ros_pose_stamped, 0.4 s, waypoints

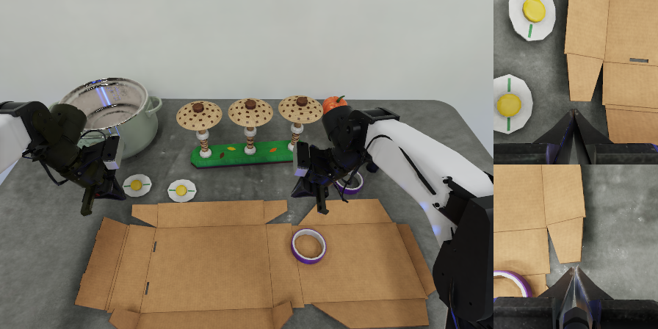R 432 -145 82, 4 49 -87, 100 -8 1, 0. L 421 245 88, 6 -34 -94, -99 -13 -1, 0. Camera 73 -34 605, 65 0 -76, 0 -100 0
right_pose: {position: {x: 0.4316, y: -0.1454, z: 0.0818}, orientation: {x: -0.710, y: -0.657, z: -0.188, w: 0.170}}
right_gripper: {position: 0.0000}
left_pose: {position: {x: 0.4211, y: 0.2449, z: 0.0876}, orientation: {x: 0.738, y: -0.651, z: 0.137, w: 0.113}}
left_gripper: {position: 0.0000}

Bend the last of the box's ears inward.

right_pose: {position: {x: 0.4279, y: -0.1449, z: 0.0797}, orientation: {x: -0.708, y: -0.657, z: -0.184, w: 0.180}}
left_pose: {position: {x: 0.4229, y: 0.2496, z: 0.0830}, orientation: {x: 0.737, y: -0.656, z: 0.123, w: 0.111}}
